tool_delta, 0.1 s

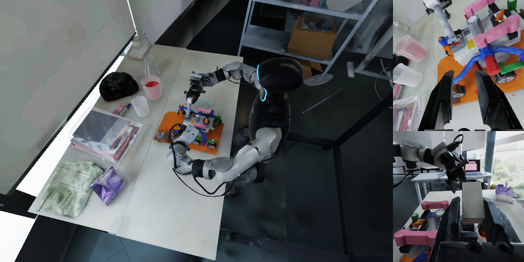R -32 710 608, -28 -15 -95, -96 0 29, 20. L -53 738 463, 12 45 89, 78 50 -36, 21. Camera 902, 0 85 53, 100 0 0

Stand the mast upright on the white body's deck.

R489498497500498501480 L500500500500500500501
